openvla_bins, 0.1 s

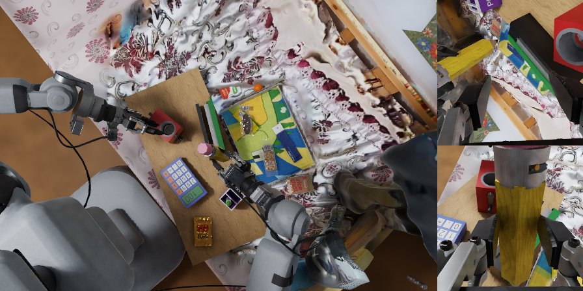R -6 26 1081, -59 -55 59, 62 -78 -10, 37. L -184 -52 1105, 81 25 52, -38 -44 81, 56. Camera 1390, -1 -5 -100

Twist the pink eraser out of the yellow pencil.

133 128 130 128 129 129 0 131 128 128 130 128 131 142
